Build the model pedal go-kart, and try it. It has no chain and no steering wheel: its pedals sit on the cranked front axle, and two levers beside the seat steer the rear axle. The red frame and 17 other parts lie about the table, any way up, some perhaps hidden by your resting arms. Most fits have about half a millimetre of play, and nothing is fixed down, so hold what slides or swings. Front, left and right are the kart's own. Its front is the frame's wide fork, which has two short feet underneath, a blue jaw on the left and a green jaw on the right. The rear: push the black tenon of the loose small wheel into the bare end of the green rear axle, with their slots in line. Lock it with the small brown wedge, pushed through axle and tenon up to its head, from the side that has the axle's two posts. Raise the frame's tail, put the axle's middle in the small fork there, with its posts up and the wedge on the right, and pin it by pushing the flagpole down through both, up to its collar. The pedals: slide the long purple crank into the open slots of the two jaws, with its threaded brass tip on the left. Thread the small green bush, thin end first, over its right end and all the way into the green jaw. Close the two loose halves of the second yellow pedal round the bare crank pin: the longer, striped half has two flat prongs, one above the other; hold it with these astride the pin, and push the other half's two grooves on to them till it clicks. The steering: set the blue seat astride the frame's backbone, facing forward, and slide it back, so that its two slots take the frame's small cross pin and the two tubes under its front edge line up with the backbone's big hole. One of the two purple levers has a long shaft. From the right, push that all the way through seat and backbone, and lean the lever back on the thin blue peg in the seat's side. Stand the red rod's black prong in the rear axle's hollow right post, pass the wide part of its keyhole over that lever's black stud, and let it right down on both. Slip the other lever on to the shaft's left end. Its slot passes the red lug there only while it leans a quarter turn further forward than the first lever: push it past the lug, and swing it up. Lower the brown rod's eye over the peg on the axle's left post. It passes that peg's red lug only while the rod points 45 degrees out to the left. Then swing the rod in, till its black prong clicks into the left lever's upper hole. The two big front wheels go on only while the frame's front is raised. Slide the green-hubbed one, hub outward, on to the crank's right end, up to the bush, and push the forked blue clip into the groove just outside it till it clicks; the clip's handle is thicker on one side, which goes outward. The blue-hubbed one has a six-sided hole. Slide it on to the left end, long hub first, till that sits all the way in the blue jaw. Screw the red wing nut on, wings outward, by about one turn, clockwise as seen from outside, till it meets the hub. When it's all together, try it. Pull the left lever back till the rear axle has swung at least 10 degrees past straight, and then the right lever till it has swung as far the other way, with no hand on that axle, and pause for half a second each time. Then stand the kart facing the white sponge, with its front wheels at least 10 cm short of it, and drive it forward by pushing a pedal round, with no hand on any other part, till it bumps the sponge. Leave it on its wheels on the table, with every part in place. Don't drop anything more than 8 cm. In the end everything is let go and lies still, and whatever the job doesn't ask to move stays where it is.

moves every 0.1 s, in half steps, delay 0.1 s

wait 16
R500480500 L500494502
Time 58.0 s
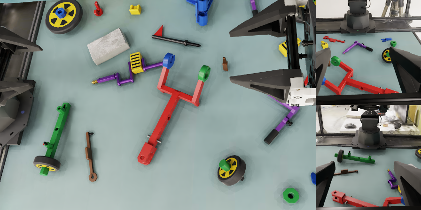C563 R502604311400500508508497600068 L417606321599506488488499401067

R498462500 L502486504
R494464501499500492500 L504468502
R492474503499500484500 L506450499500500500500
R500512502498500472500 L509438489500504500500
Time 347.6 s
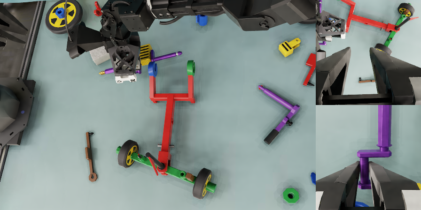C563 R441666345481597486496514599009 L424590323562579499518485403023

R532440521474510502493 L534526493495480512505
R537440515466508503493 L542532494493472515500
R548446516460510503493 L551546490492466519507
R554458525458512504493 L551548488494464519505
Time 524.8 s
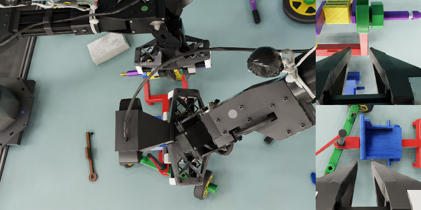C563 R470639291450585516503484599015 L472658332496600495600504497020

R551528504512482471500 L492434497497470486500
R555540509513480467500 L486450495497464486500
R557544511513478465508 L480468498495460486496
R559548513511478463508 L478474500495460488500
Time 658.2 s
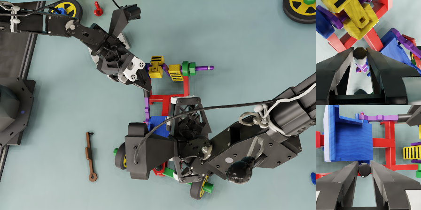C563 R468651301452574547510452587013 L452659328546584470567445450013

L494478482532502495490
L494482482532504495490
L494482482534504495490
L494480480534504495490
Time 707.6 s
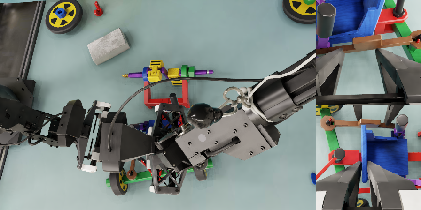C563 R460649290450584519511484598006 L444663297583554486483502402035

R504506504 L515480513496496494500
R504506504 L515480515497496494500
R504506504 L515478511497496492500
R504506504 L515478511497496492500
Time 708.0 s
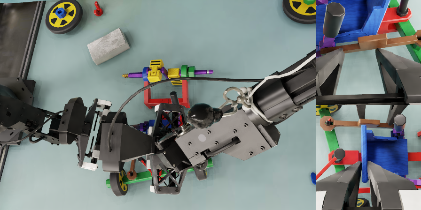C563 R460649290450584519511484598006 L444663298583554486483501402035

R504506504 L515478509495494492500
R504506504 L515478509495496492500
R504506504 L515478507495496492500
R504506504 L515478509497496492500
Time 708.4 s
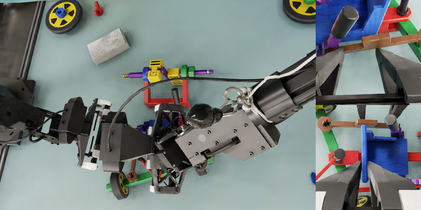C563 R460649290450584519511484598006 L444663298583554486483501402035

R504506502 L515476509497494492500
R504506504 L515478509497494492500
R504506504 L515476507497496492500
R504506504 L514478505497498492500
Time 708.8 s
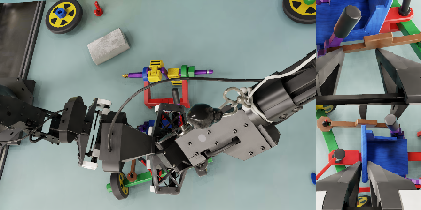C563 R460649290450584519511484598006 L444663299583554487484501401035

R504506504 L514478505497498492500
R504506502 L514478505497496492500
R502504504 L515478507497496492500
R502504502 L514476505497496492500
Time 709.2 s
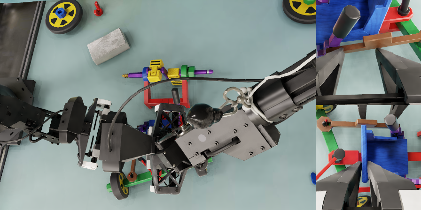C563 R460649290450584519511484598006 L444663299583554487483501401035

R502504502 L514478505497496494500
R502504502 L514478505497496494500
R502504502 L516476503495498492500
R502504502 L516474503495498492500
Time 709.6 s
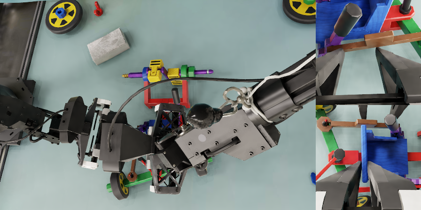C563 R460649290450584519511484598006 L444664299583555487483501401035

R502504502 L516474505497496492500
R502504502 L517474507497496492500
R502504502 L516474505497496490500
R502504500 L516474505495496490500
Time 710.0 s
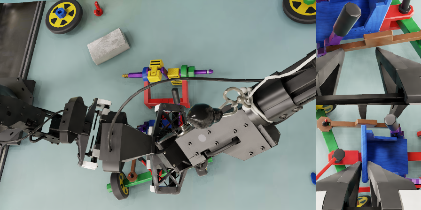C563 R460649290450584519511484598006 L444664299582555487483501401035

R502504500 L516474505495496490500
R502504500 L514476505497496492500
R502504500 L514478505497496492500
L514476503497498492500
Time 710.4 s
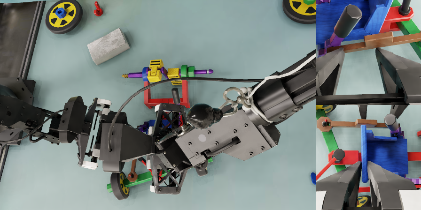C563 R460649290450584519511484598006 L444663299583554487484501401035

L514476503497498492500
L514476503495498492500
L510474505495496492500
L505470508497496492500
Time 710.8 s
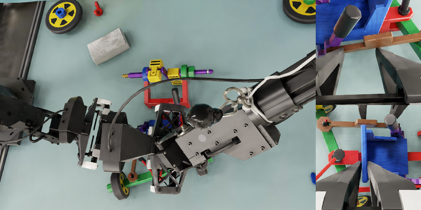C563 R460649290450584519511484598006 L444663299583554487483501401035

L503466508497496492500
L501464506497498492500
R502502502 L503462506495498492500
R502504500 L506458503495498492500
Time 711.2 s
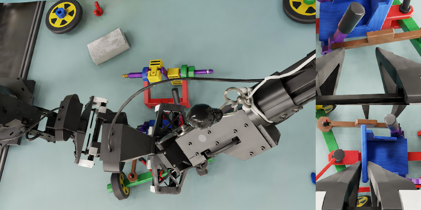C563 R460649290450584519511484598006 L442662300583554487484501401035

R500506502 L508456505497498492500
R500506504 L510454505497498492500
R500504502 L511454507497496492500
R500504502 L511454507497496492500
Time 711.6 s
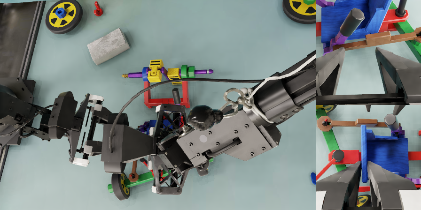C563 R460649289450584519510484598006 L441659300583554486483501401035

L516460505495496492500
R498502504 L524466504495496492500
L532466503497496492500
L538462503497496490500
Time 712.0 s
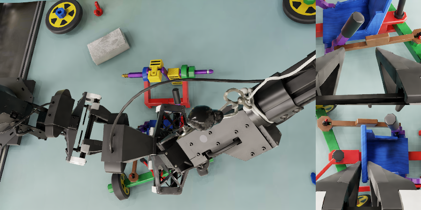C563 R460649289450584519510484598006 L441657300582555486483501401035

L539464505495496490500
L539468505495496490500
L537472505497496492500
L536474503497496492500
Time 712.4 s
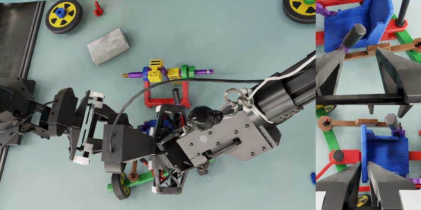C563 R460650289450584519510484598006 L443656300582555486483501401035

L536474503497496492500
L537472505495496490500
L533472505495496490500
L527472506497496490500
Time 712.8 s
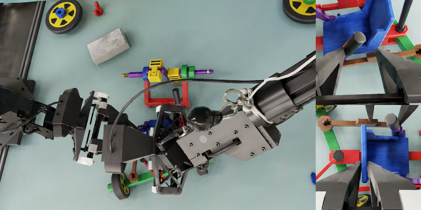C563 R460650289450584519510484598006 L446656300582555486483501402035

L524472504497496492500
L524470504497496490500
L524470504497496490500
L522470504497496490500
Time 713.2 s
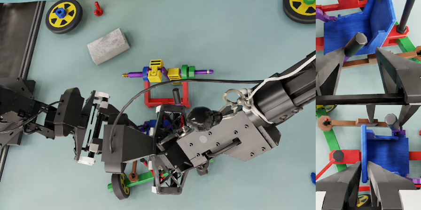C563 R460650289450584519510484598006 L446656300582555486483501401035

L522470504497496490500
L524470504497496490500
L524470504495496490500
L524470502495496490500
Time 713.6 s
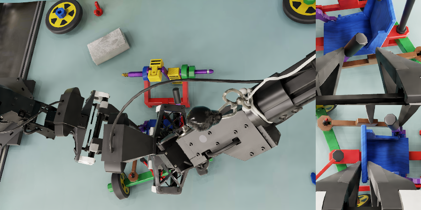C563 R460650290450584519511484598006 L446656300582555486483501401035

L524470504497496490500
L522470504497496490500
L522472504497496490500
L524470502497496490500
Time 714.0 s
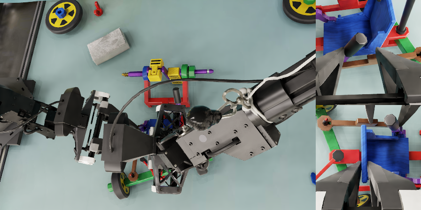C563 R460650290450584519511484598006 L446656300582555487483501401035

L522472502497496490500
L522470502497498490500
L522470502497498490500
L520472502497498490500
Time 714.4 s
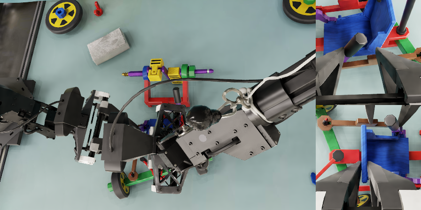C563 R460650290450584519511484598006 L446656300582555487483501401035

L520474500495496492500
L520474502495496490500
L518474502495496492500
L520472500497498490500
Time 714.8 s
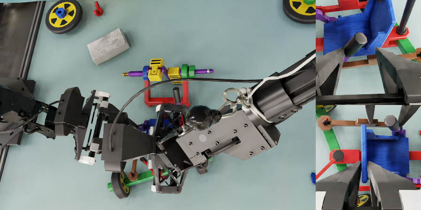C563 R460650290450584519511484598006 L446656300583555487483501401035

L518474502497498492500
L520474502497496490500
L520474502497496490500
L520474500497496492500
L520474502497496492500
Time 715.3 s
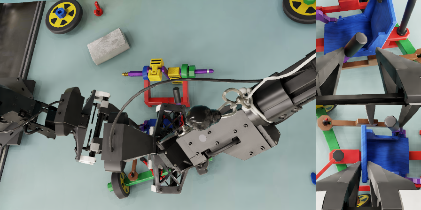C563 R460650290450584519511484598006 L446656300583555487484501401035

L518474502495498492500
L520472500495498490500
L520472500497498490500
L520472502497498492500
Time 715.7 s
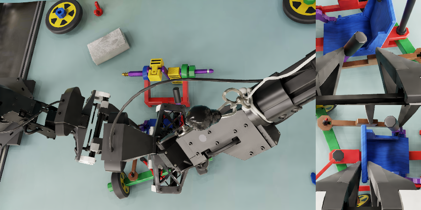C563 R460650290450584519511484598006 L446656300583555487484501401035

L518474500497498492500
R500500498500498500508 L518474502497496492500
L520472502497496490500
L520472502497498490500
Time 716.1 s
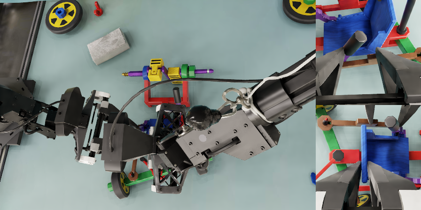C563 R460650290450584519511484598006 L446656300582555487484501401035

L520472502497498490500
L520472502497498492500
L520472502495496492500
L520472502495496490500
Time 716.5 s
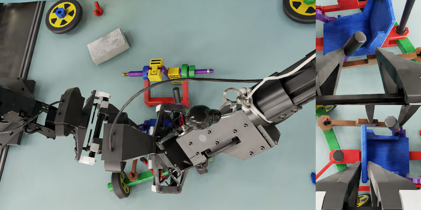C563 R460650290450585519511484598006 L446656300582555487483501401035

L520472502495496490500
L520472502497496490500
L520472502497496490500
L520472502497496490500
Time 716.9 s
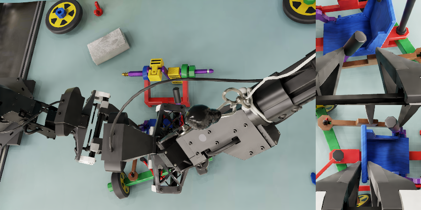C563 R460650290450585519510484598006 L446656300583555487483501401035

L520474502497498492500
L520474502497498492500
L518474502497498492500
L518474502497496492500
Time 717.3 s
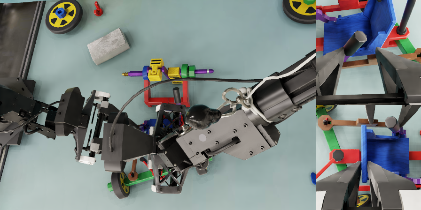C563 R460650290450585519510484598006 L446656300582555487483501401035

L520472502497496490500
L520472500497498490500
L520470500495498490500
L518474502495498492500
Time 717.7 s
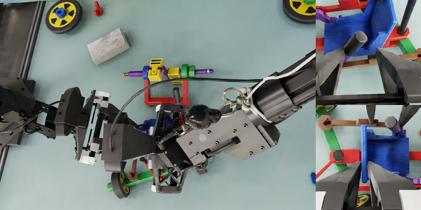C563 R460650290450585519510484598006 L446656300583555487483501401035

L520472502497496492500
L520472502497496492500
L518472500495496490500
L520472500495498490500
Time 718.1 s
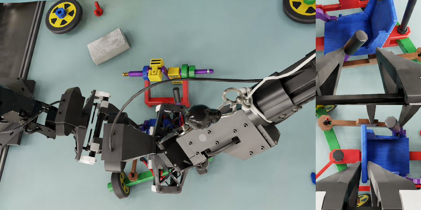C563 R460650290450585519510484598006 L446656300582555487484501401035

L520472502497498490500
L520472502497498490500
L520472502497496492500
L520472502497496492500
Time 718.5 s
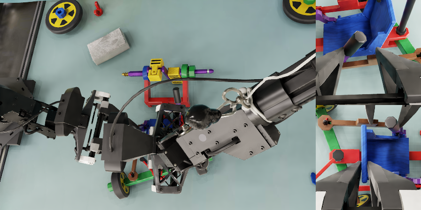C563 R460650290450585519510484598006 L446656300582555487483501401035

L520472500495496490500
L520472500495498490500
L520472500497498490500
L520472502497496490500
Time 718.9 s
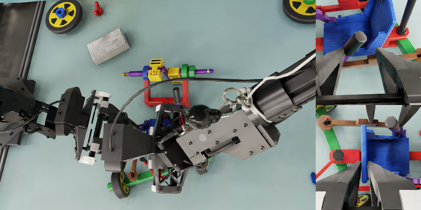C563 R460650290450585519510484598006 L446656300582555487483501401035

L520472502497496492500
L520472502497496490500
L518474502497498490500
L520472502497498490500
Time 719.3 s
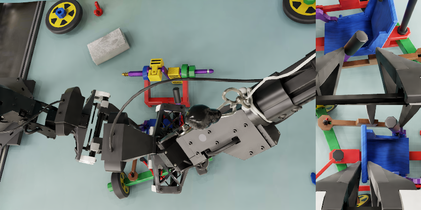C563 R460650290450585519510484598006 L446656300583555487484501401035

L518474502497496492500
L518474502495496492500
L518474500495498492500
L520474500497498492500
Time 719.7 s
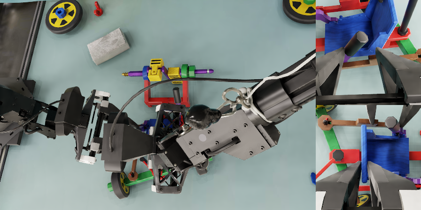C563 R460650290450585519510484598006 L446656300583555487484501401035

L518472500497498492500
L520472500497496490500
L520472500497496490500
L520470502497498490500
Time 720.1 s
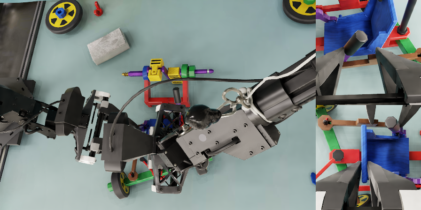C563 R460650290450585519510484598006 L446656300583555487484501401035

L520472500495498492500
L520472500495498492500
L520472500495498490500
L520472502497496490500
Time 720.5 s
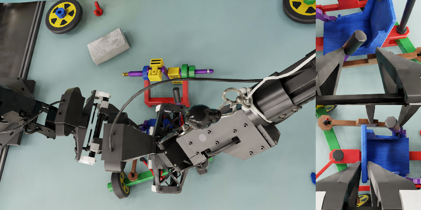C563 R460650290450585519510484598006 L446656300582555486483501401035

L520472502497496490500
L520472502497496490500
L520472500497498490500
L520472502497496492500
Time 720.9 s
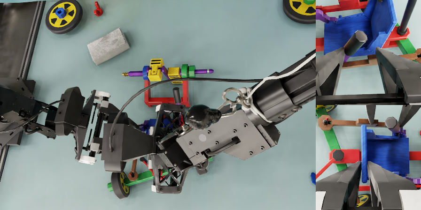C563 R460650290450585519510484598006 L446656300583555487484501401035

L520472502497496492500
L518474502495498490500
L520472500495498490500
L520472502497498490500
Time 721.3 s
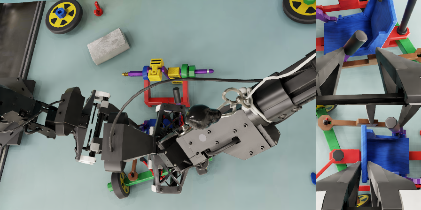C563 R460650290450585519510484598006 L446656300582555487483501401035

L518474502497496492500
L518474502497496492500
L518474500497498492500
L520472502497498492500
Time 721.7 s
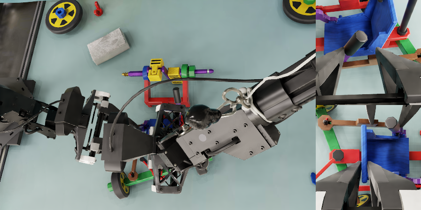C563 R460650290450585519510484598006 L446656300583555487484501401035

L520472500497498490500
L520472500497498490500
L520470500497496490500
L520472502497496490500
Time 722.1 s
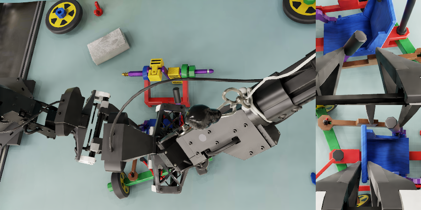C563 R460650290450585519510484598006 L446656300582555487483501401035

L518474502497496492500
L520472500497498490500
L520472500497498490500
L522472502495498490500
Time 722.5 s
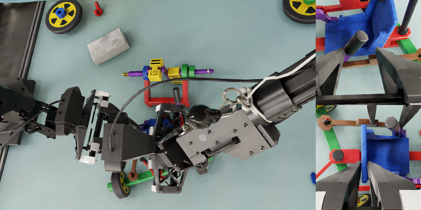C563 R460650290450585519510484598006 L446656300583555487484501401035

L525472506495496492500
L527472506497498492500
L529474510497496492500
L529472516497496490500
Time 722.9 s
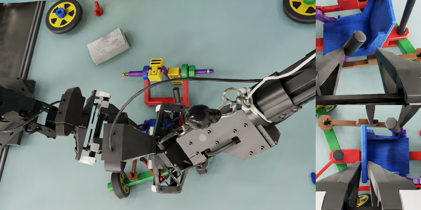C563 R460650290450585519510484598006 L446656300582555486483501402035

L528470520495496490500
L526470524495496490500
L524470528497494490500
L525470530497494492500
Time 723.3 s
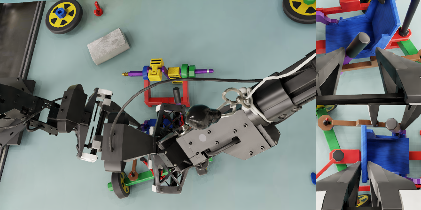C563 R460650290450585519510484598006 L447656301582555485482501402035

L522468528497494492500
L520468524497496490500
L522464522495496490500
L520464524497496490500
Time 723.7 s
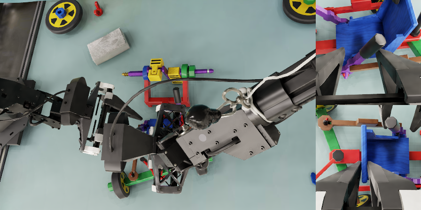C563 R460650290450585519510484598006 L448656305582555486483501401035

L520466524497496490500
L518466525497496490500
L518468527497496490500
L519468531497494490500
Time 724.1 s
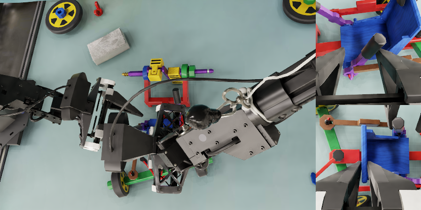C563 R460650290450585519510484598006 L449655307582555485482501402035

L519470533497494490500
L517470537497494492500
L517470537497492490500
L517470531497494490500
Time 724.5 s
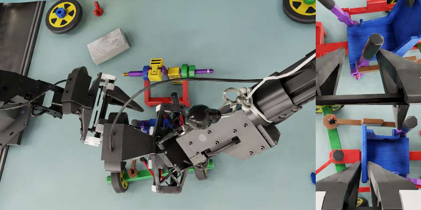C563 R460650290450585519510484598006 L449655310582555486482501402035

L516470527497496490500
L516470521497496492500
L515470515497496492500
L515470511497496490500
